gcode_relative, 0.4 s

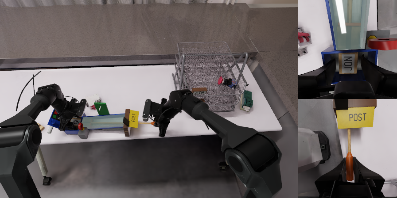R 352 -57 101, 10 33 -94, 99 -14 6, 16. L 408 318 32, -2 -11 -99, -99 14 1, 59. Camera 7 -2 773, 57 -4 -82, -4 -100 1

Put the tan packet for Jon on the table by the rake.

T1 G91 G1 X0.0 Y0.0 Z0.0 A0.0 B0.0 C0.0 S0.0
T2 G91 G1 X-1.4 Y0.3 Z0.6 A-0.1 B0.1 C0.0 S59.0
